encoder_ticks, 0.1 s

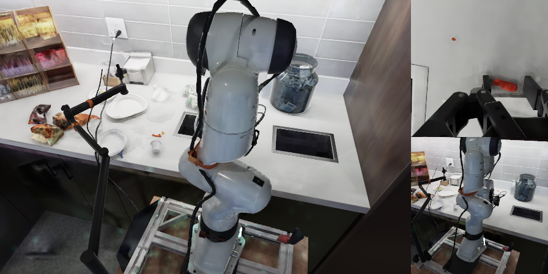R joints -16 3 23 -166 -6 170 -91, 336 49 12, 0 0 -100, -97 -23 0, 44. Camera -397 -75 877, 68 21 -71, 29 -96 0
1865,2080,2305,157,1979,3979,1013,44

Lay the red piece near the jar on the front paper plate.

1865,2080,2305,157,1979,3979,1013,4
